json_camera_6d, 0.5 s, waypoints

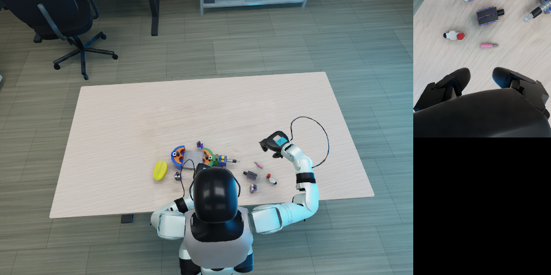R 272 65 1016, 1 48 88, -75 -57 32, 30, tips -11 63 126, -11 100 124, -47 42 56. L -7 194 1107, -8 41 91, 56 -73 38, 25, tips 10 63 126, 11 96 129, 46 40 54. Camera 1105, -2 -47 -88
{"right": {"position": [0.272, 0.065, 1.016], "rotation": [-0.659, 0.666, -0.350, -0.752, -0.575, 0.323], "gripper": 0.030, "thumb": [-0.011, 0.063, 0.126], "index": [-0.011, 0.100, 0.124], "middle": [-0.047, 0.042, 0.056]}, "left": {"position": [-0.007, 0.194, 1.107], "rotation": [-0.822, -0.542, 0.174, 0.564, -0.734, 0.378], "gripper": 0.025, "thumb": [0.010, 0.063, 0.126], "index": [0.011, 0.096, 0.129], "middle": [0.046, 0.040, 0.054]}}

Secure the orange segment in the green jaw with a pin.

{"right": {"position": [0.272, 0.065, 1.016], "rotation": [-0.660, 0.665, -0.350, -0.751, -0.576, 0.323], "gripper": 0.034, "thumb": [-0.011, 0.063, 0.126], "index": [-0.011, 0.100, 0.124], "middle": [-0.047, 0.042, 0.055]}, "left": {"position": [-0.005, 0.195, 1.108], "rotation": [-0.803, -0.578, 0.145, 0.585, -0.719, 0.375], "gripper": 0.033, "thumb": [0.010, 0.063, 0.126], "index": [0.011, 0.096, 0.129], "middle": [0.046, 0.040, 0.054]}}
